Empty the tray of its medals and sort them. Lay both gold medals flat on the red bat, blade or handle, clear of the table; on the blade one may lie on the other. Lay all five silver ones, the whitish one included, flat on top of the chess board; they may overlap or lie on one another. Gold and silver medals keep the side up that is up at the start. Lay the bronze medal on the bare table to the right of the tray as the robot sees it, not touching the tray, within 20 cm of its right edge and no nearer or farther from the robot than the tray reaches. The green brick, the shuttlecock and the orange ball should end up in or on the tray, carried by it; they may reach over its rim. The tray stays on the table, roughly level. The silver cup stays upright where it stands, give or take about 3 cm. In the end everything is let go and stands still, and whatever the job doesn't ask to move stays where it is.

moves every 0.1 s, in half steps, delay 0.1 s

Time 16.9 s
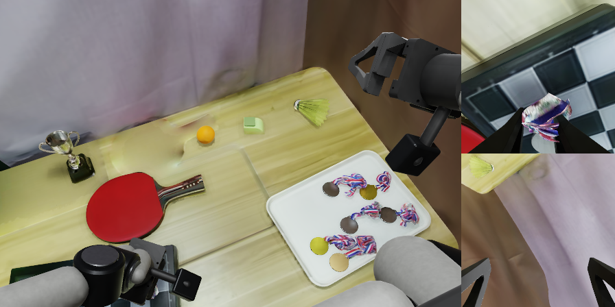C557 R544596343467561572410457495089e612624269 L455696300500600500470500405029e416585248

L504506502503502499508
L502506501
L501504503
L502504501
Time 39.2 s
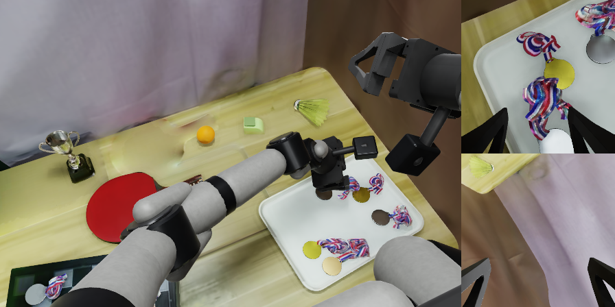C557 R544596343467561572410457495089e612624269 L561700360561579505502505400052e475624297

L536530497499502497493
L522518498
L516510498
L507508499498500499495
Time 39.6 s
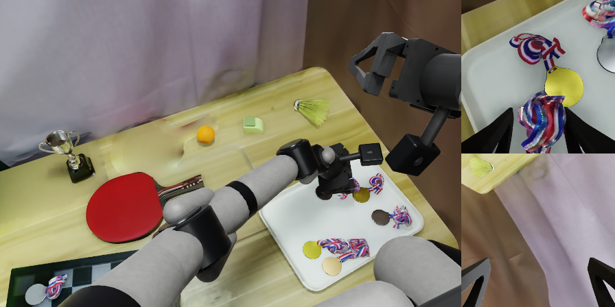C557 R544596343467561572410457495089e612624269 L565705360561579504501505400045e483625297

L504510500498500499495
L504504500501500498491e500514496
L503500499500500500491e496516494
L502496496500500500491
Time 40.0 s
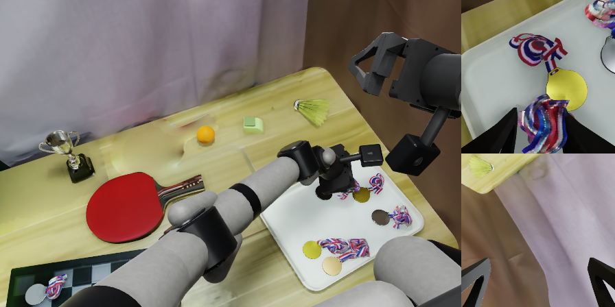C557 R544596343467561572410457495089e612624269 L567705360562578504500505400034e484626296

L496496498499498502491
L490480498500498500495
L485464500500500500495
L474456500501500503495
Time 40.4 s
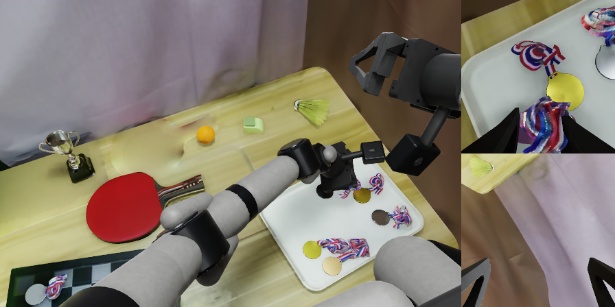C557 R544596343467561572410457495089e612624269 L566700361563577505501505400034e480627296

L467456497498500504505
L476476496
L486500498
L495506496
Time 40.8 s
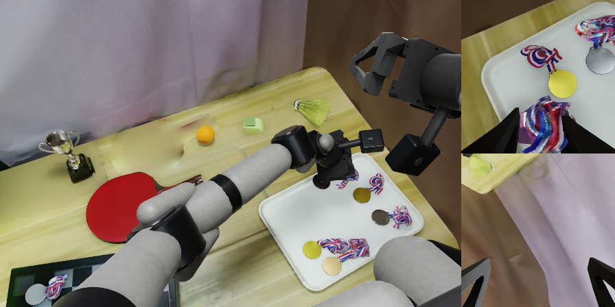C557 R544596343467561572410457495089e612624269 L563693361563578505501506400034e474625297

L495506496
L495506496
L497506497
L499504497
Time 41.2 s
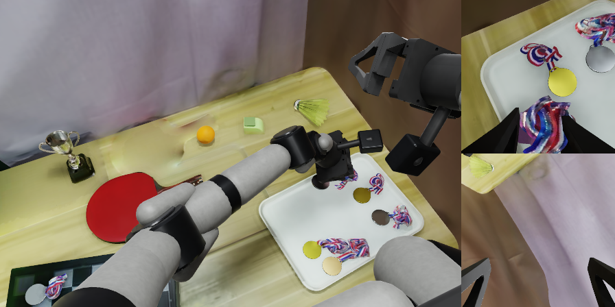C557 R544596343467561572410457495089e612624269 L562693361563578505501506400034e472625296

L499502497
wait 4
L468484484
L432468470
L391468466
L368478463
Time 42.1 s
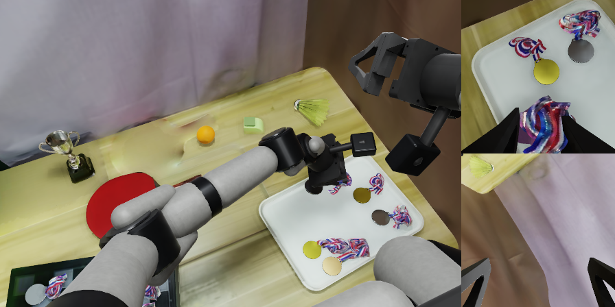C557 R544596343467561572410457495089e612624269 L552688354564577502499504400034e460624293

L360486457503496503500
L360486457503496503500
L364486457
L369484456
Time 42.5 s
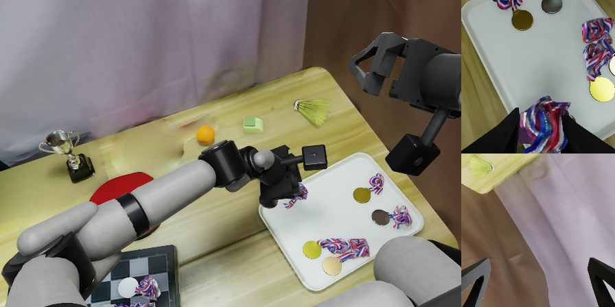C557 R544596343467561572410457495089e612624269 L526684344562578503500504400034e437617282

L369486455
L368488452
L367490451e432454407
L368492448e444454405
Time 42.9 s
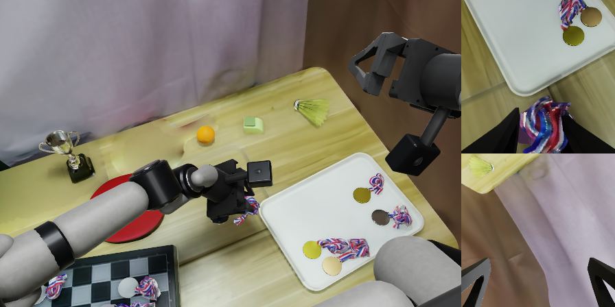C557 R544596343467561572410457495089e612624269 L500682333562578504501504400034e421608266

L369496450
L368496454
L368500452
L369500455
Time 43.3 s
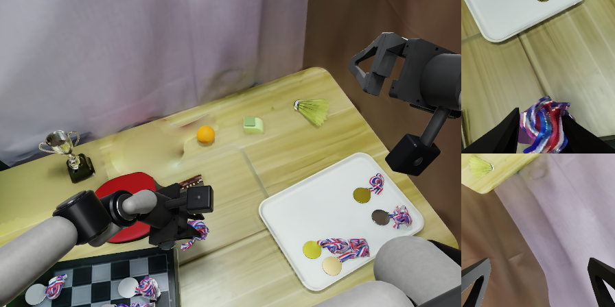C557 R544596343467561572410457495089e612624269 L476682321563578503501504400034e413599249

L369508455
L367520451
L381530453
L398534460
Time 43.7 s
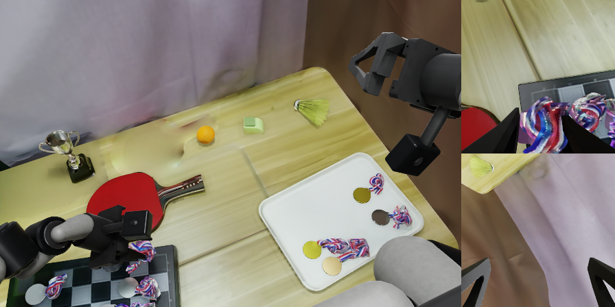C557 R544596343467561572410457495089e612624269 L451685311562578504501504400034e411594239

L425540471
L446546478
L472542489
L488536497
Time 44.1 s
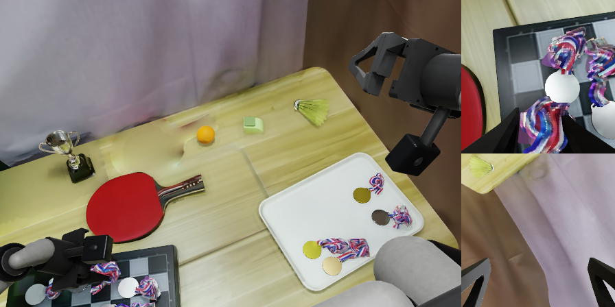C557 R544596343467561572410457495089e612624269 L437694305561579504502503400034e411596237

L503518508503502499514
L504506510504502500513
L499502508504500502508
L499500508
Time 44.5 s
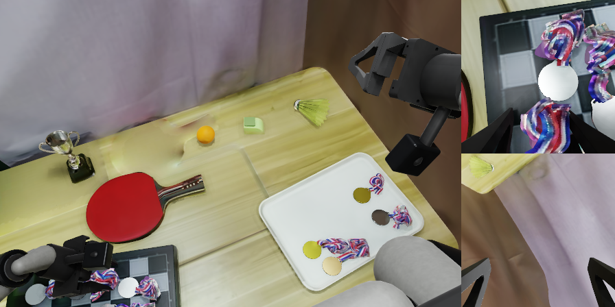C557 R544596343467561572410457495089e612624269 L438696305562579502501503400045e411598238

L498498510
L501498509
L499498508
L499498508
L500498506
hold
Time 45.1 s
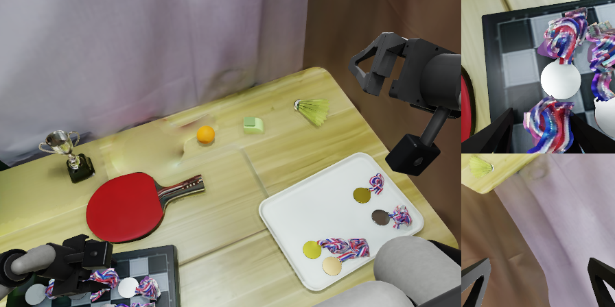C557 R544596343467561572410457495089e612624269 L438696306562579503501504400045e411598237

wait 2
L513474505501498498500
L527446509
L564434524502490496500
L589442530500484494500
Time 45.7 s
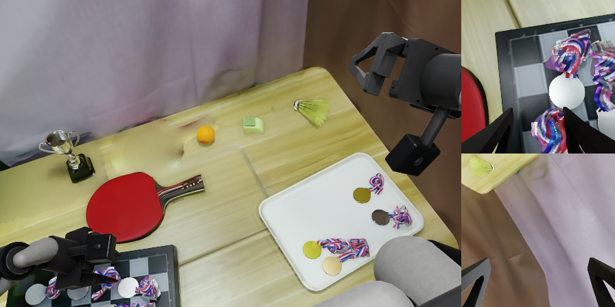C557 R544596343467561572410457495089e612624269 L443688310561579507505506400045e411595237

L614460532499484491500
L622472535499482491500
L628480540501482492500
L631484539501486492500
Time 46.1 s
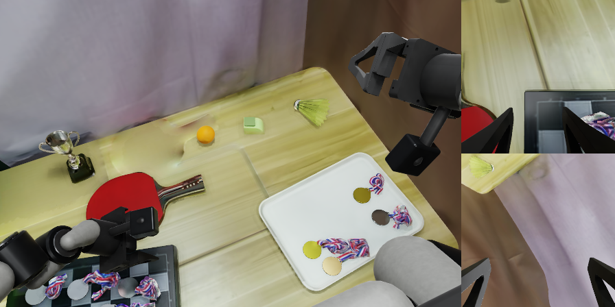C557 R544596343467561572410457495089e612624269 L466682318564575517519506402045e412595240

L631490539499486491506
L634492538500488489506
L637496535500488489505
L637502531499488491500
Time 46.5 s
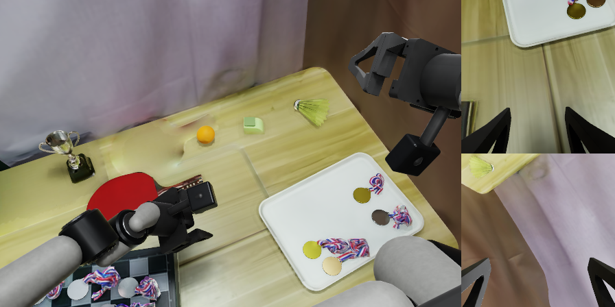C557 R544596343467561572410457495089e612624269 L490681328564572526531507405051e415605251

L639504531499490491500
L640504532498490490500
L637508535498488490500
L633512535499488491500e582598558
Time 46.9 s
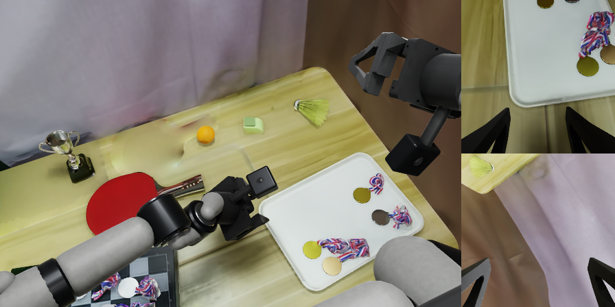C557 R544596343467561572410457495089e612624269 L517683336565569532540505408051e425622265

L634508538499488491500e595596552
L634508538499486491500
L634510538499486491500
L631512539502486490500
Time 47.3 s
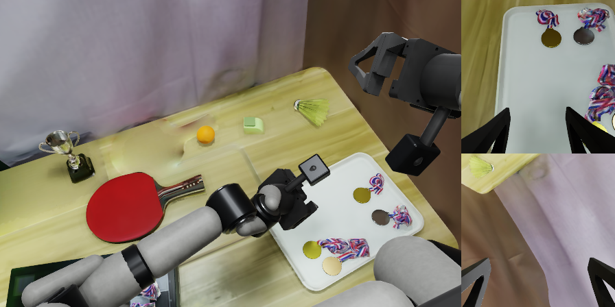C557 R544596343467561572410457495089e612624269 L542686344564566539550503413051e445638275

L627514539502486490500
L624516534499486491500
L611514531500488494500
L601510527501490492500
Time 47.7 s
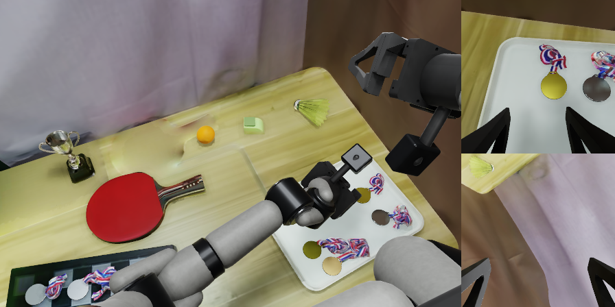C557 R544596343467561572410457495089e612624269 L564691353562563547560501420051e467646280

L579516520500496494500e581508503
L559520514e565504499
L536510502
L513502499
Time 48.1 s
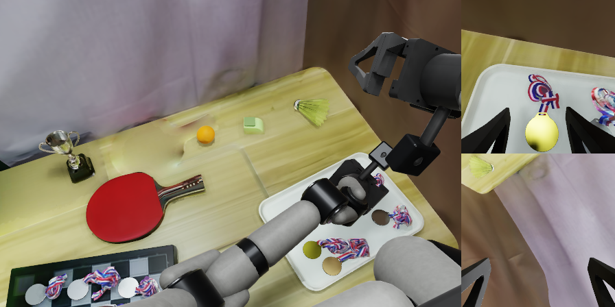C557 R544596343467561572410457495089e612624269 L575696356561563548562501421051e481647281

L507496499
L504496500
L504494500
L503496497
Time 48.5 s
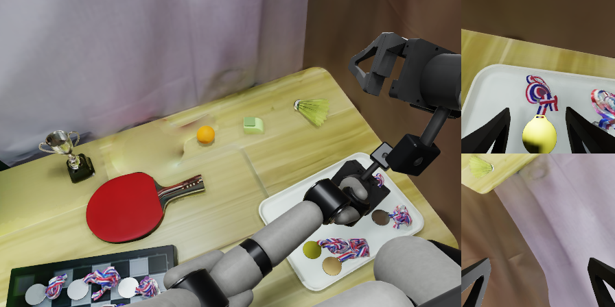C557 R544596343467561572410457495089e612624269 L575696356561562548562500421051e482647281

hold
hold
L512518512501506498500
L525538523501514498500
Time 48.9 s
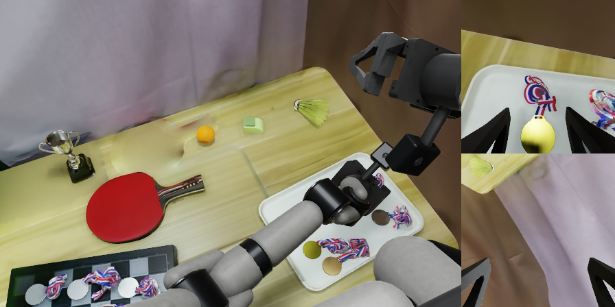C557 R544596343467561572410457495089e612624269 L577696357564561547560500420051e483646282

L521546522499510502500
L520534515
L520516510
L515506506
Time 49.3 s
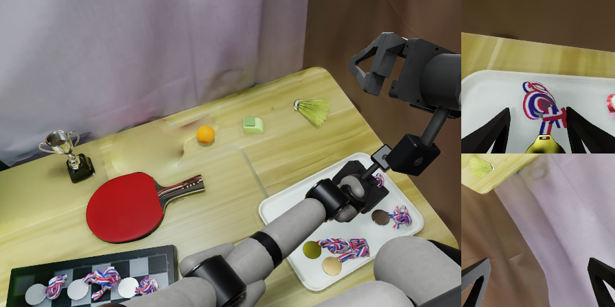C557 R544596343467561572410457495089e612624269 L580704361565561544556501417051e489643285

L507508503500500500495
L503508499499500502495
L503504499497498501491
L501500498500498500491
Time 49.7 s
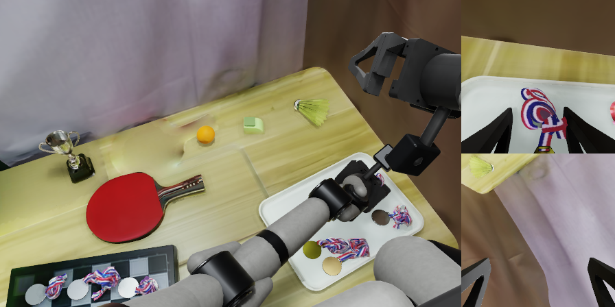C557 R544596343467561572410457495089e612624269 L582705361565561544556500417044e491642286

L500498500500500500491e501510492
L498500499499500502491
L490484492497500501491
L482470486497500501491
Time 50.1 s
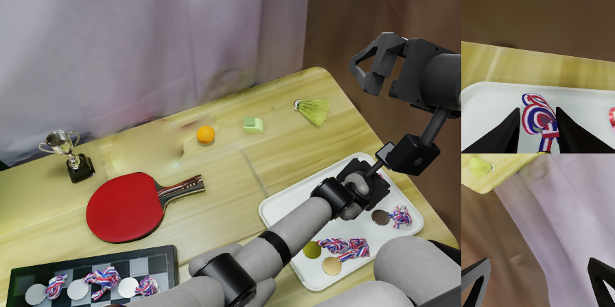C557 R544596343467561572410457495089e612624269 L581702362566561545557500418029e490643285

L474458485501500503491
L468460478501500503491
L474482485501498503491
L483506493500498504491
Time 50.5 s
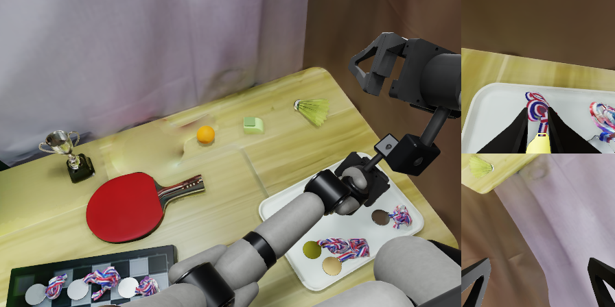C557 R544596343467561572410457495089e612624269 L578692360567559545556500417015e483646283

L494514493498500506493
L496510494498500504495
L498508495499500502495
L498506495
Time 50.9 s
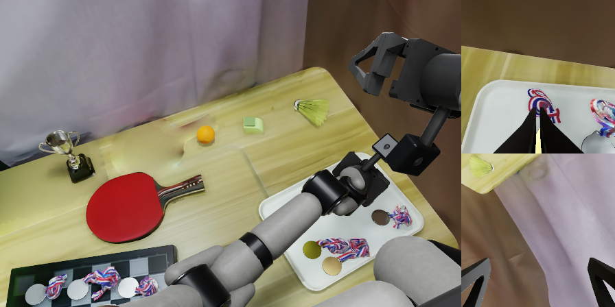C557 R544596343467561572410457495089e612624269 L577693359566560545556500417000e482646283

L499506497
L498504499
hold
hold
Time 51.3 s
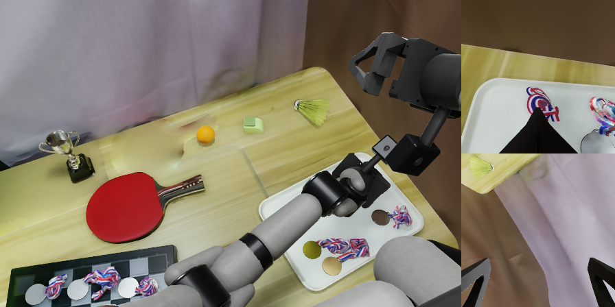C557 R544596343467561572410457495089e612624269 L577693359566560545556500417000e482646283

hold
L499508497500500500540
L499514497500500500540
L504526502499500502540
L510530506500500500520
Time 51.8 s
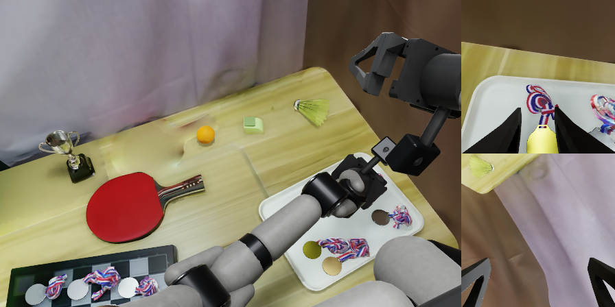C557 R544596343467561572410457495089e612624269 L576697359565562545557500418043e483646283

L517528507500500500507
L523516512
L523514512
L520516510
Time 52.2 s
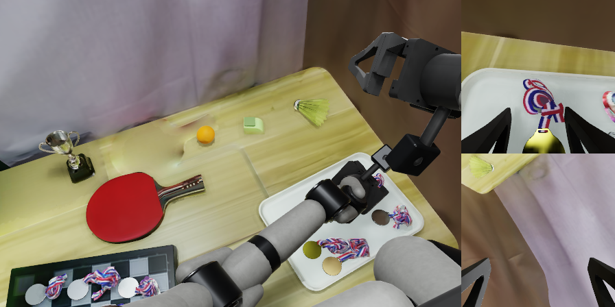C557 R544596343467561572410457495089e612624269 L579704359564562545556502417049e487645284

L514510508
L513504505
L509500504
L504498502
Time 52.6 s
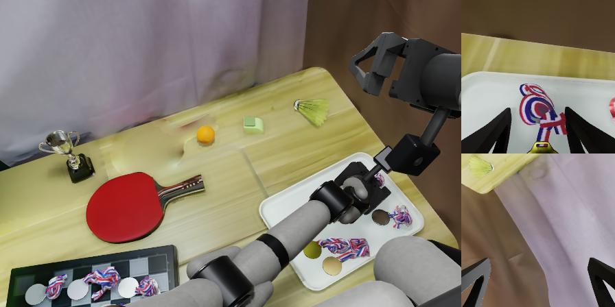C557 R544596343467561572410457495089e612624269 L581705361564562545557502418049e491643284

hold
hold
L504500502
L506500502
L504500500499500497495
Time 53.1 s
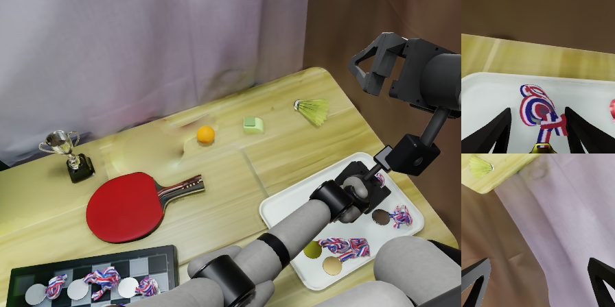C557 R544596343467561572410457495089e612624269 L581705361564562545556501417049e491643285

L503500499499500497495
L500500500498500499491
L502500501500500500491
L502500501500500500491
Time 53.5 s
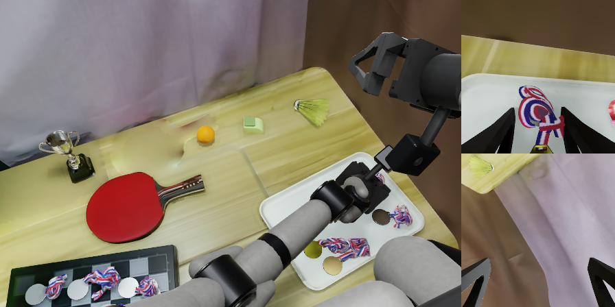C557 R544596343467561572410457495089e612624269 L582706361565562545556501417037e491643285

L500500500500500500491
L499500502500500500491
L499500502500500500491
L498500499500500500491
